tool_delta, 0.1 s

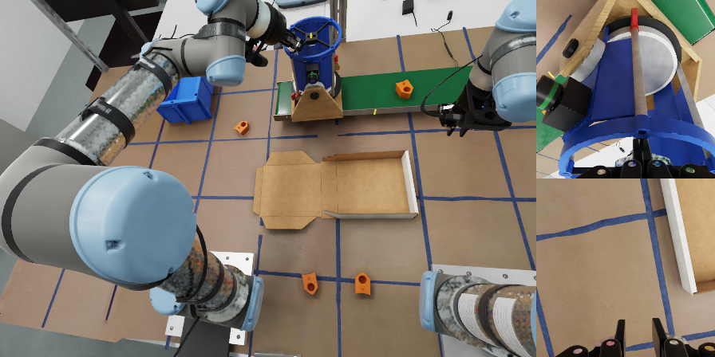R 347 682 409, 0 100 0, -96 0 27, 26. L -34 534 647, 42 82 38, -66 0 75, 3. Camera 859, -20 89 42, 98 22 0

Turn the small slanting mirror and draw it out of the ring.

R500500500500500500499 L491500487500500500497
